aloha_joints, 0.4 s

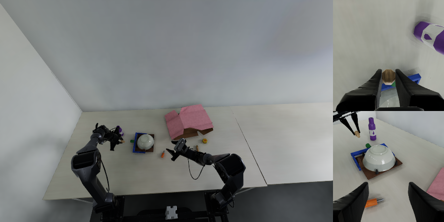R joints 26 101 -28 -39 -50 14, 318 -49 127, 54 74 -40, 81 -59 1, 60. L joints 11 110 -71 -22 48 -55, 391 318 82, 22 -25 -94, 96 -14 26, 20. Camera -76 10 987, 64 -4 -77, -4 -100 2
[0.184, 1.919, -1.240, -0.385, 0.843, -0.963, 0.20, 0.452, 1.770, -0.497, -0.673, -0.871, 0.252, 0.60]

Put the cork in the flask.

[0.055, 1.828, -1.212, -0.063, 0.694, -1.051, 0.00, 0.452, 1.770, -0.497, -0.673, -0.871, 0.252, 0.60]
